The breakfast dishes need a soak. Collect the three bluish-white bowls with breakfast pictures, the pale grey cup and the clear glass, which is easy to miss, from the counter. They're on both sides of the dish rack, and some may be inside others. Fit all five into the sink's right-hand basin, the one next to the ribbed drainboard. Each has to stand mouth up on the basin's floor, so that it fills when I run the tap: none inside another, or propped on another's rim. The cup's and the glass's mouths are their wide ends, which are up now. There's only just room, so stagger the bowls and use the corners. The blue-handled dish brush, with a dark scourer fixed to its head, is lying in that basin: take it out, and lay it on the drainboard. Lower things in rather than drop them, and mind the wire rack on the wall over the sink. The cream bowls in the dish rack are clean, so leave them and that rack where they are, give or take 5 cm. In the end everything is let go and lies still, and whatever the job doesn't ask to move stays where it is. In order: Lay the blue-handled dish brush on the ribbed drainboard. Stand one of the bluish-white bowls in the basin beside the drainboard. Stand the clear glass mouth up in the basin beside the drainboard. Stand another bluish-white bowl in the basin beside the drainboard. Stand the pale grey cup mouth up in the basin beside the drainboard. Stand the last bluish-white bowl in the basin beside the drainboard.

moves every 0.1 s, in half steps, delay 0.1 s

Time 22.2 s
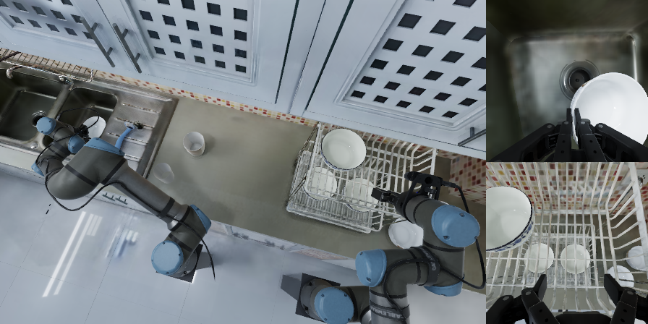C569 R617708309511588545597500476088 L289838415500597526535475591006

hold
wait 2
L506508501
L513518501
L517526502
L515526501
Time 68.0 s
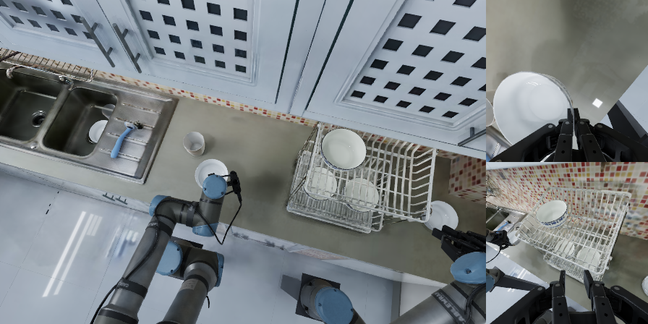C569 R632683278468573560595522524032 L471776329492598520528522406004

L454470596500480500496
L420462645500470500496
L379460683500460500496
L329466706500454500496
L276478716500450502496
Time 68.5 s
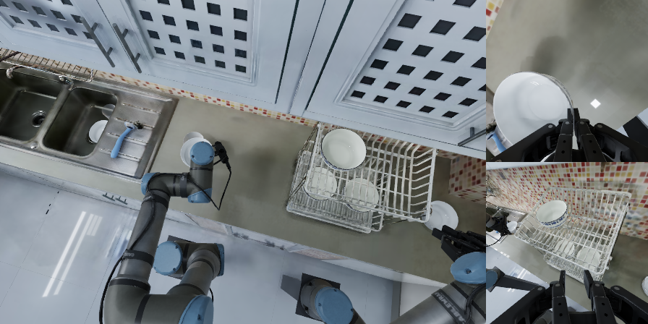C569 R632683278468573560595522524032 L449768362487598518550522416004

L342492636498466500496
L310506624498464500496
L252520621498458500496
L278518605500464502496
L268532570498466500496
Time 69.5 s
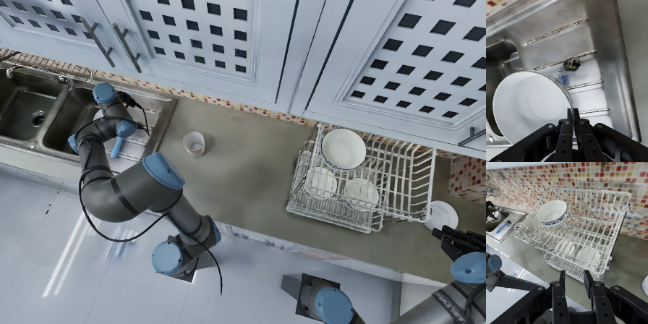C569 R632683278468573560595522524032 L343779402478597507588522458004

L340548472498480500496
L366542468500482500496
L364542467500482500496
L445518484500492500496
L487506497
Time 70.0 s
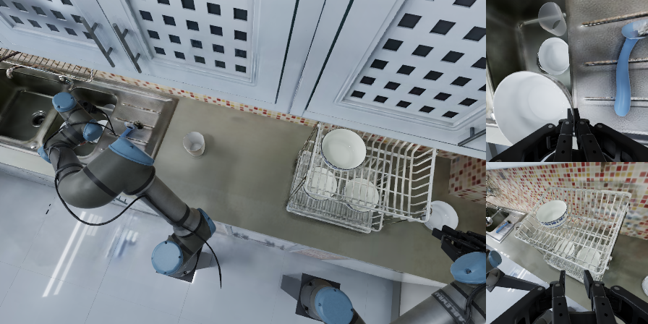C569 R632683278468573560595522524032 L314788396477597503593522469004

hold
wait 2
L491512504
L461540519
L421580534500498500496
L391622543500496500496
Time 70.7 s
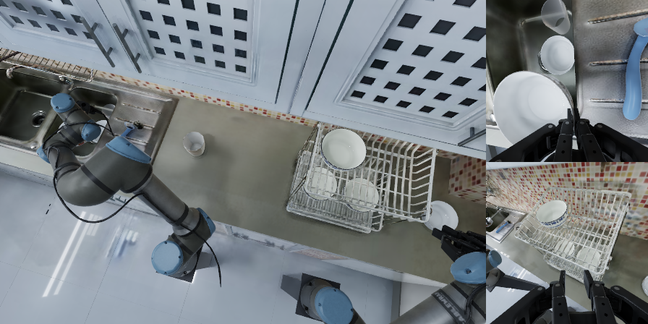C569 R632683278468573560595522524032 L308794399477597503593523470004

L380654541
L381670537498496500496
L397666525498496500496
L419642514
L450596505500496498496
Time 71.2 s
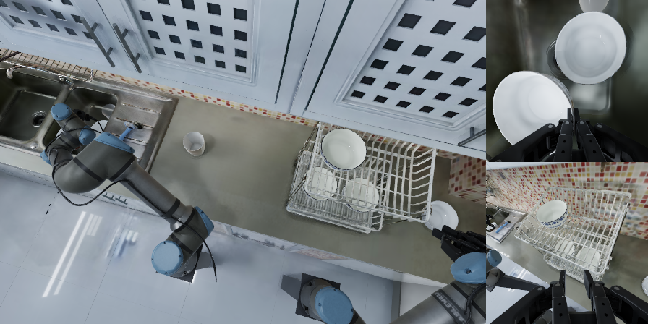C569 R632683278468573560595522524032 L283830406477597501594523473004

L478544501
L496512501
hold
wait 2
L498512498
L493524497
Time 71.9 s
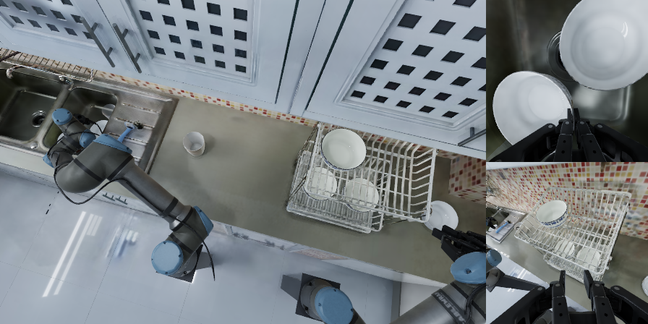C569 R632683278468573560595522524032 L280836407478597501594522474004

L491532496502502502496
L491526498
L497526497
L500530498
L500524500
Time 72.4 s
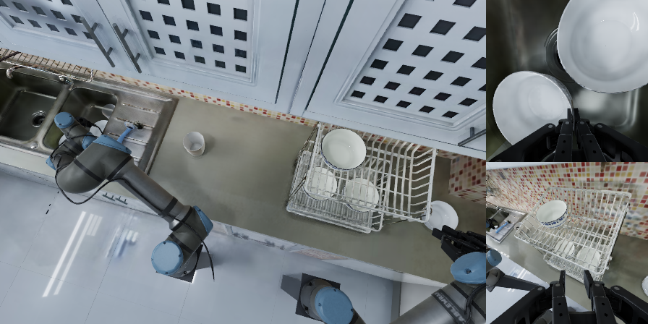C569 R632683278468573560595522524032 L279842406477597502594523473004

L500518500
L498508500
L498508500
L500504500500500500520
L500502500500500500520
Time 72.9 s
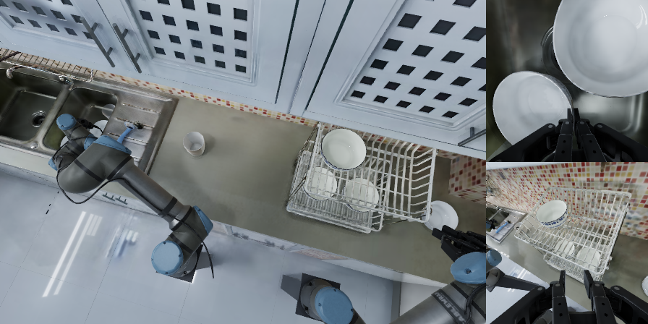C569 R632683278468573560595522524032 L279845406477597502594523473004

L500502500500500500519
L500502500500500500507
L506478499
L512450499
L522414487501508496500
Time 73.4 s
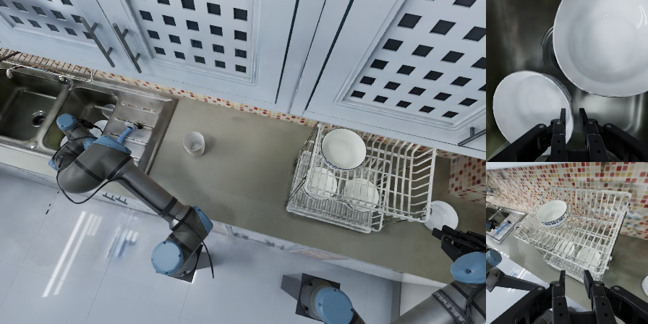C569 R632683278468573560595522524032 L280842406477597502594523473024

L528396477503518493500
L531390464506528490500
L532390458506534490500
L531394454508536488506
L531394454506536488506
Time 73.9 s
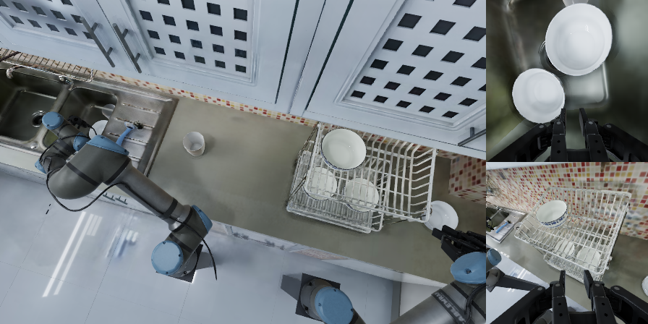C569 R632683278468573560595522524032 L287819398486599509587517455024

L525414464506528490507
L520430471505522493500
L511462485503510495500
L505480493
L500496500
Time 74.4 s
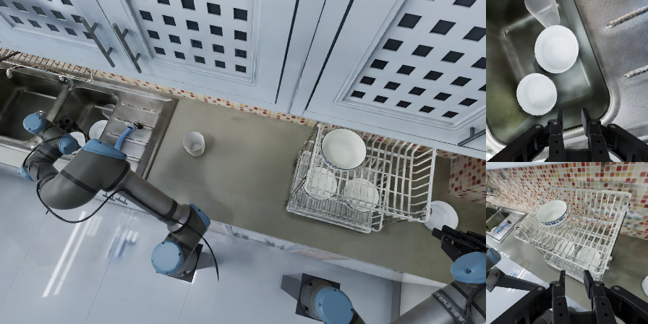C569 R632683278468573560595522524032 L291806392493599514581514443031

L500496500
L500496500
L500496500
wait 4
L531492518500506498500
L618476560500524492500
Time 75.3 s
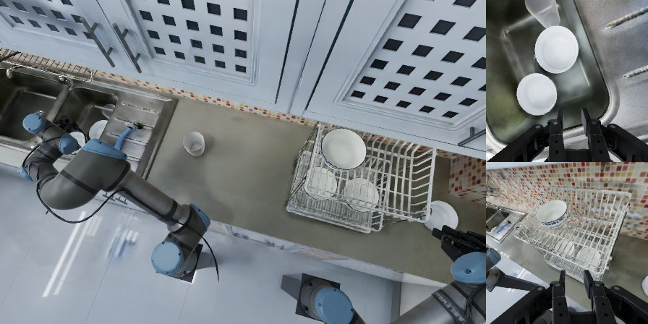C569 R632683278468573560595522524032 L292806393493599514581514442031

L743454608500546482500
L697464583501536485500
L760452579500546480500
L842440563496560474500
L801446554497552478500
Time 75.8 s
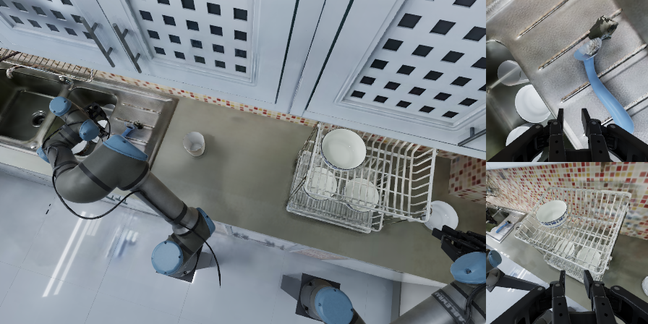C569 R632683278468573560595522524032 L350795413514598512555503417031

L802446511497552478500
L832444473494558475500
L791450474495550479500
L735458450496540482500
L703466438497536484500
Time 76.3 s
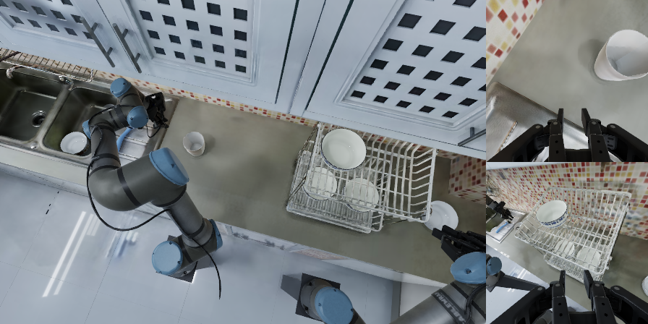C569 R632683278468573560595522524032 L411784410532595501522494403031

L706464432495538485500
L585484469496516493500
L521498491
hold
hold
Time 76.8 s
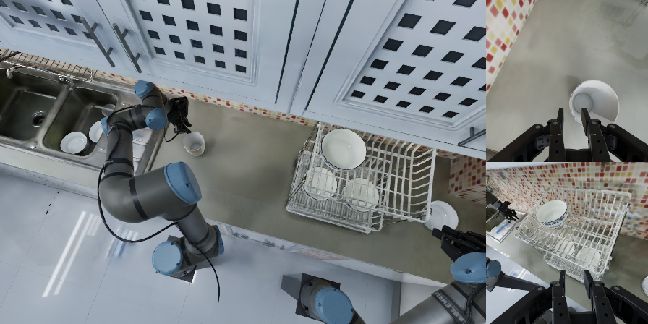C569 R632683278468573560595522524032 L437779402538592493505491401031

hold
L508512500
L515520501
L522528499
L522526499
L523528501
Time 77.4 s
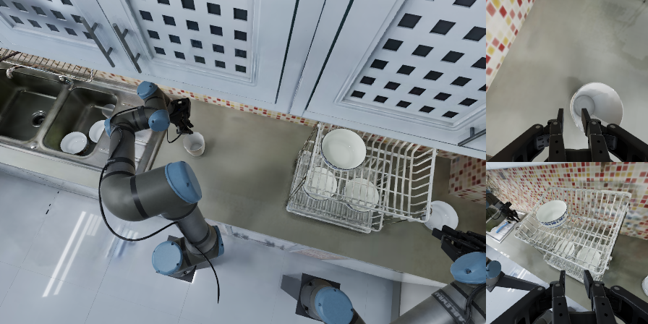C569 R632683278468573560595522524032 L440783402538592493505491401031

L515518501
L510522498
L505526497
L507536496
L503524497
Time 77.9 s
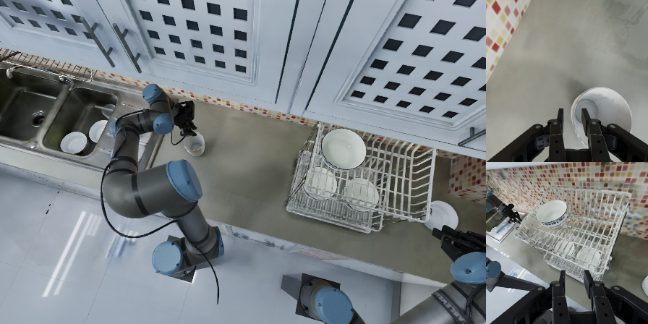C569 R632683278468573560595522524032 L442788402538592493505491401031

L503518497
L504514499
L504512499500500500468
L502508498500500500468
L500504498500500500471
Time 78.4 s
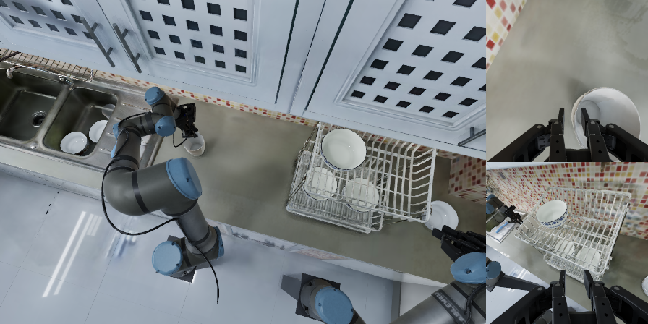C569 R632683278468573560595522524032 L443791402538592493505491401013

L500502500500500500486
L500502500500500500492
L500502500500500500492
L487478497500496500492
L476454495500492500492
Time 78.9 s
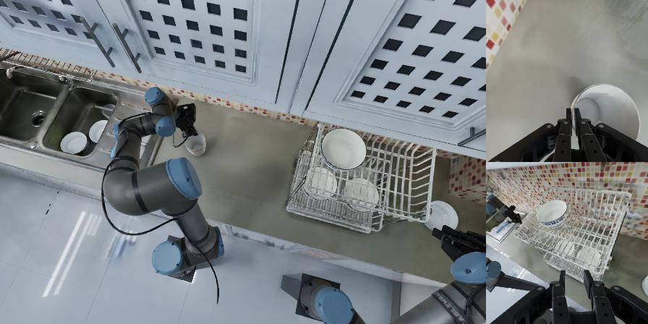C569 R632683278468573560595522524032 L443791401538592494505491401007

L441430491500478500492
L418424490500468502492
L397422486500462502492
L400424485498464500492
L398422486498462500492
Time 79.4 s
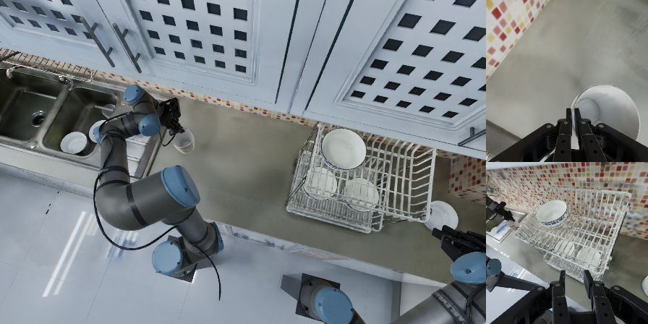C569 R632683278468573560595522524032 L425775398538592502528490405007

L399420488500462500492
L398420486500462502492
L398422486500462502492
L398422486500462502492
L398422486500462500492
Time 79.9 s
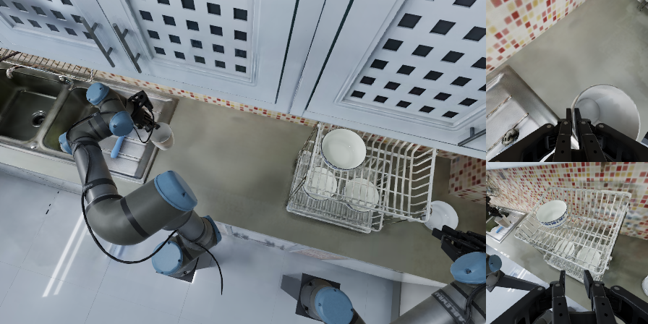C569 R632683278468573560595522524032 L401758395535593512556490418007

L398422486500464500492
L400424485500462500492
L417436488500470502492
L434448490500474502492
L466470495500488500492
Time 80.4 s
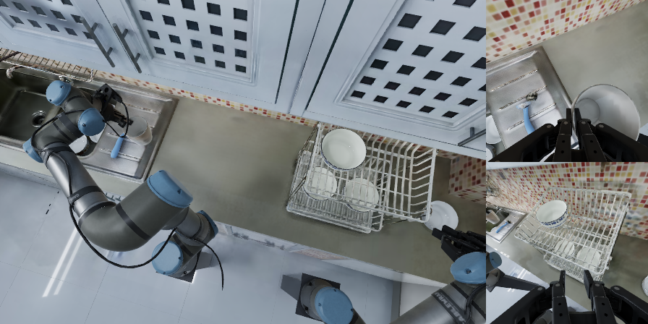C569 R632683278468573560595522524032 L381743392531593520575490435007

L485486497
L500496502
hold
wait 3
L491500504
L463504518
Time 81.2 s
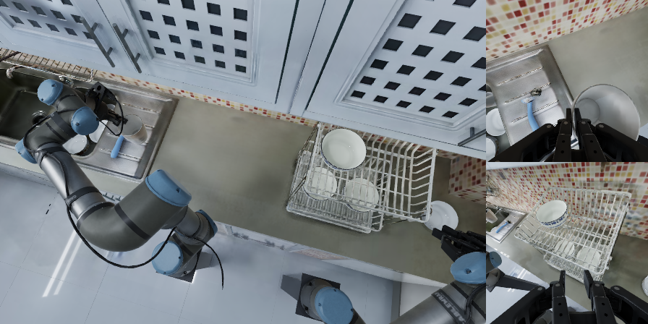C569 R632683278468573560595522524032 L379741392530593521577489437007

L422512536498498500492
L379524554498496500492
L344540562498494500492
L315558564498494500492
L296578560498492500492
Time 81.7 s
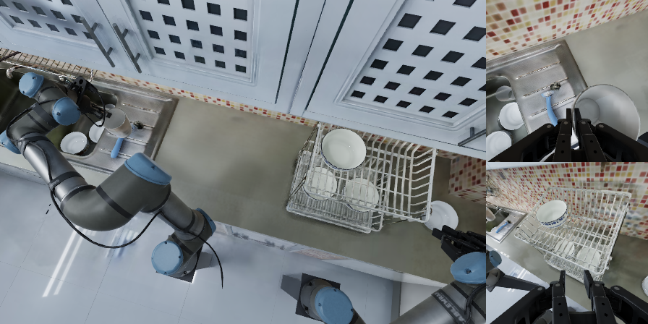C569 R632683278468573560595522524032 L351747404529593521579489439007

L286600552498492500492
L284618540498492500492
L288634525498494500492
L303642509498494498492
L324644494498494498492
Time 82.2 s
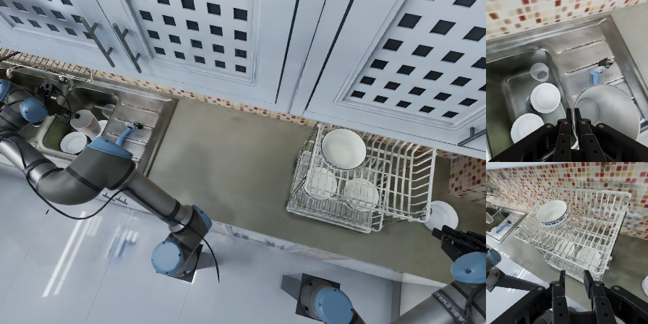C569 R632683278468573560595522524032 L302774413528593522582489444007

L353636484498494498492
L383620479498494500492
L414594480
L448560487
L478526493
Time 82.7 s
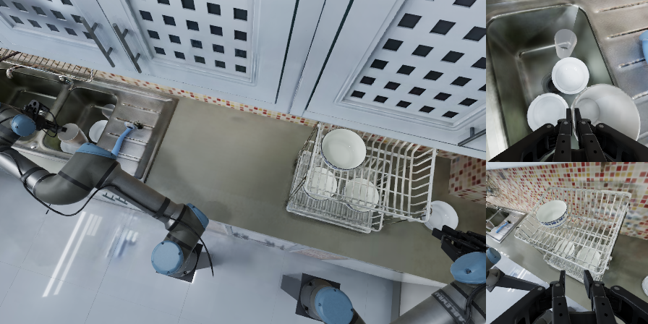C569 R632683278468573560595522524032 L276799409527594522584488447007

L495508497
hold
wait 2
L505512495
L509522494
L513528493
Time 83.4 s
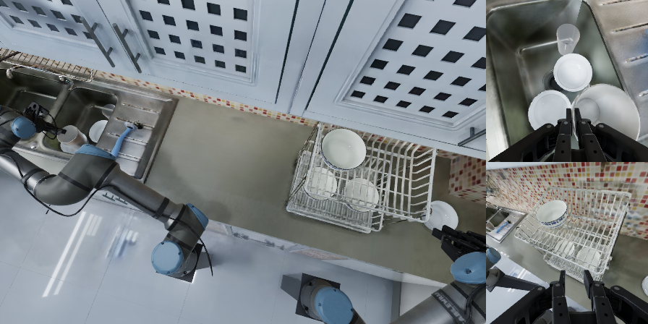C569 R632683278468573560595522524032 L277802409528594522584487447007

L511522495
L510518498
L510518498
L512520497
L515524495
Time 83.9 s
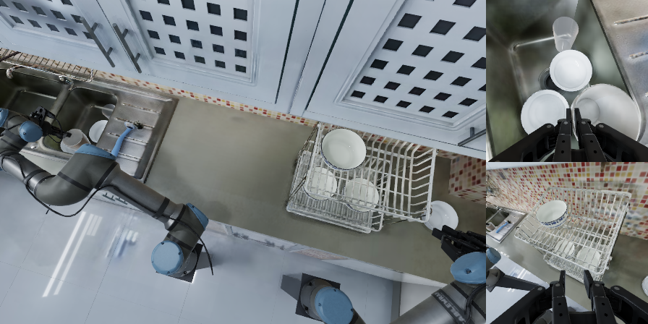C569 R632683278468573560595522524032 L279809407528594522584488447007

L514522497500498500492
L510518498
L510520498
L512520497
L514522497
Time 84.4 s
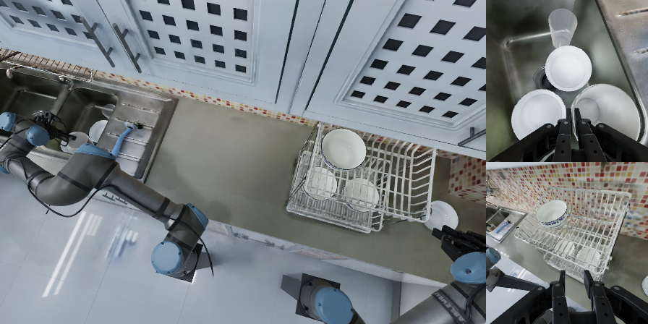C569 R632683278468573560595522524032 L282815406528594522584487448007

L514522499
L512518499
L508520500
L504522499
L502526500
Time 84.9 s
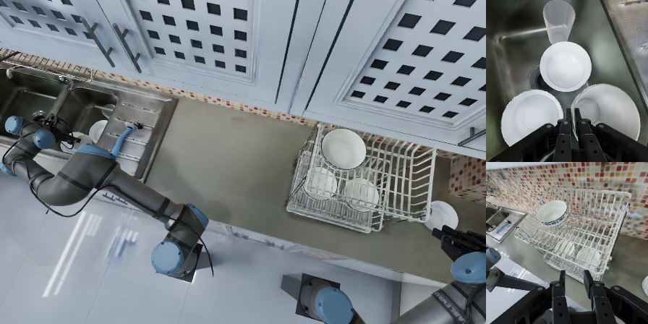C569 R632683278468573560595522524032 L284820406527594522585488448007

L506534499
L506534499
L504526499
L502526500
L502530500
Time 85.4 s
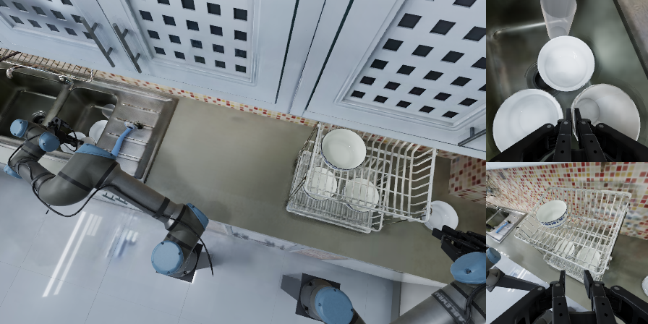C569 R632683278468573560595522524032 L284826405527594522585488448007

L502534500
L502534500
L502524500
L502518500
L502512500
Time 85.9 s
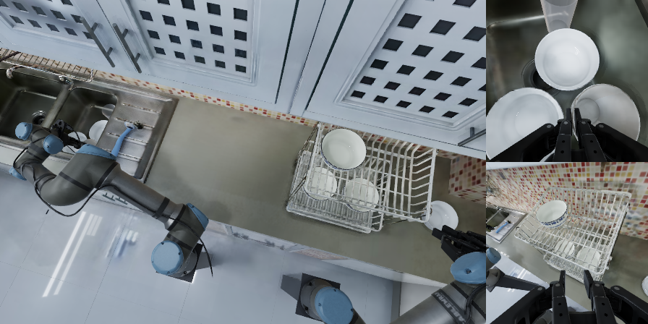C569 R632683278468573560595522524032 L284832405527594522585488448007

L502512500
L502510500
L502508500500500498516
L502504500500500498516
L502502500500500500516
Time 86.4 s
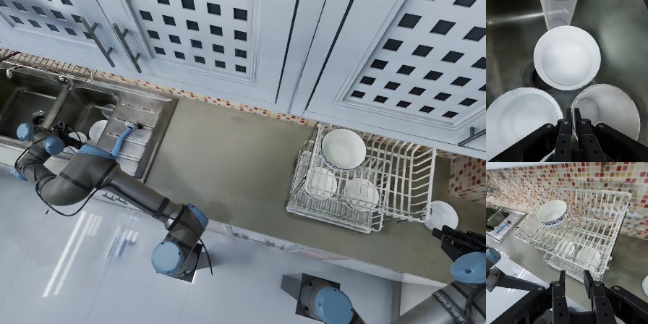C569 R632683278468573560595522524032 L284834405528594522584487448018

L500502500500500500505
L496480501
L492452502
L506430488500494500500
L516414478500488500500
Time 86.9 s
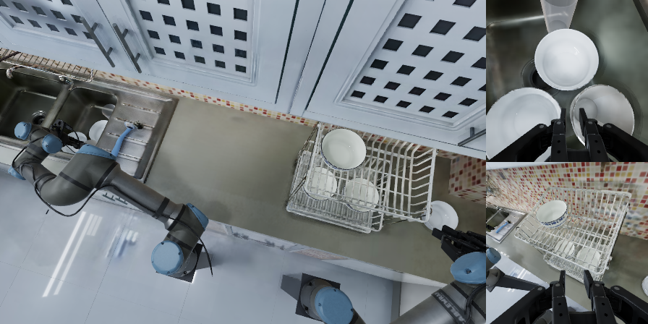C569 R632683278468573560595522524032 L284829405528593522585487449023

L539416463500478500505
L552424456500472500505
L559430452498468500506
L555432453498470498500
L545446461498476498500
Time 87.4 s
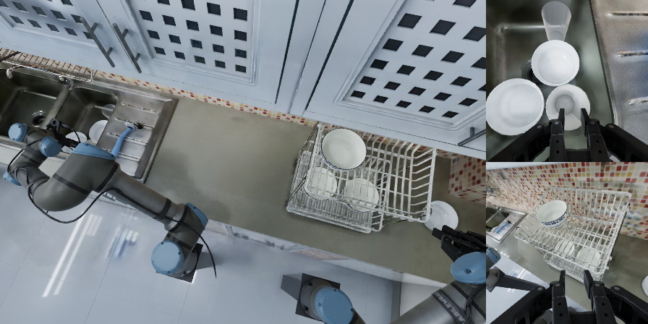C569 R632683278468573560595522524032 L295812395524594526594485468030

L536456469500482500500
L519476485500490500500
L507488494
hold
hold
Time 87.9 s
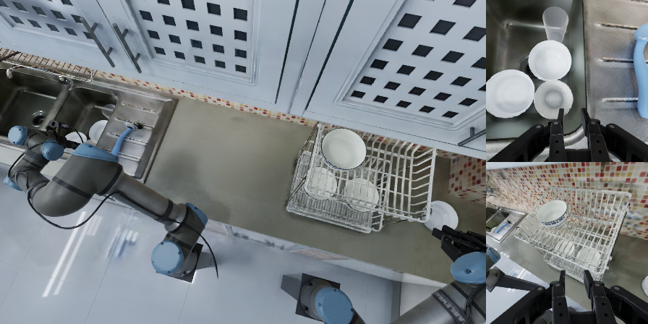C569 R632683278468573560595522524032 L300806391522594528596485475030

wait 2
R512506506
R544520521498504500500
R591544541494510499500
R638572557490516500500
R676602565486520501500
R704632569486524501500
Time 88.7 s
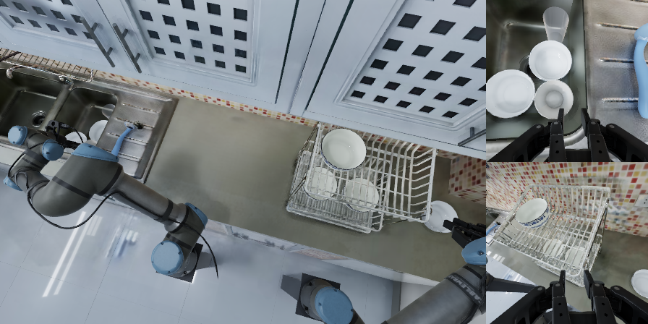C569 R654695288473576559596523515032 L299806391522594528596485476030

R722664565484528500500
R727692554484528500500
R721716537482530502500
R710730521484530502500
R687736503486530501500
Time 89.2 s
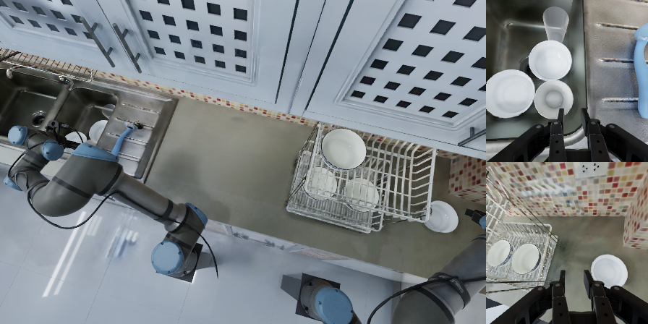C569 R705739299485583553597524490032 L300806391522594528596485476030

R659732489486528501500
R631714479488526501500
R599684476490520500500
R571640478492516500500
R542588485494510499500
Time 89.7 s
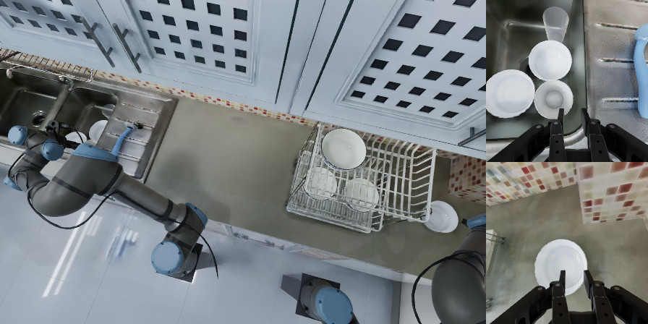C569 R734785295494588547593522470032 L300806391522594528596485476030

R519538494
R503510497
hold
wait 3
R502510508
R502516518
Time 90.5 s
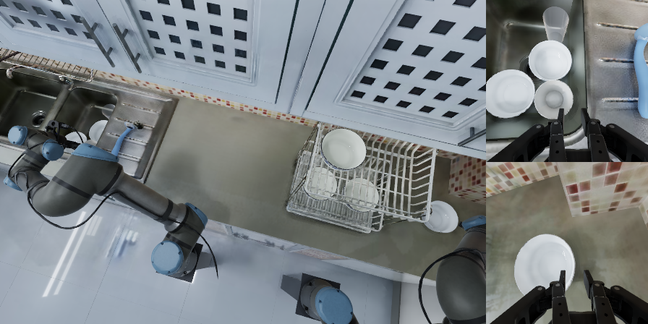C569 R736790294496589546592521467032 L300806391522594528596485476030

R504524526
R504520528
R504522526502498500500
R501518524
R500524518
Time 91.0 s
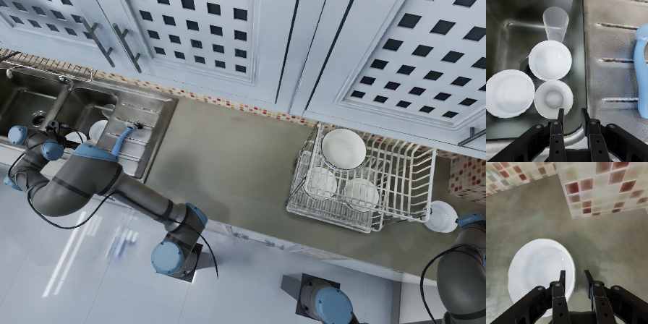C569 R737795299495588547592522468032 L300806391522594528596485476030

R497526515
R496532511
R493526508
R495522505
R495516505
